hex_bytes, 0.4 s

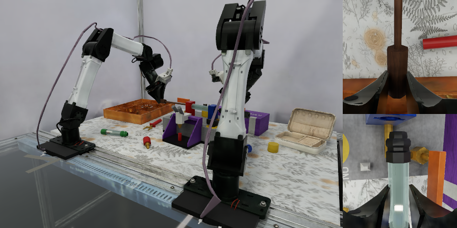R 242 226 886, -32 75 57, 62 -29 73, 21. L -55 231 1146, 51 85 -14, -64 27 -72, 20. Camera 350, 0 26 97, 100 1 0

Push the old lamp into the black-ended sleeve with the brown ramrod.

8008008008087F6811FFF8097FD806802808804FFF
